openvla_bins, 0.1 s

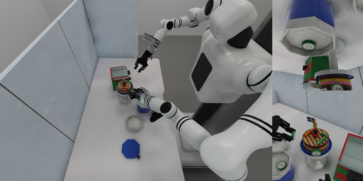R 12 -149 845, -55 80 26, -64 -60 49, 37. L -21 6 732, -46 -24 85, -83 44 -33, 30. Camera 730, 0 -64 -77

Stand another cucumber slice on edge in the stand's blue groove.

128 128 128 128 128 128 150 122 126 127 135 127 138 78
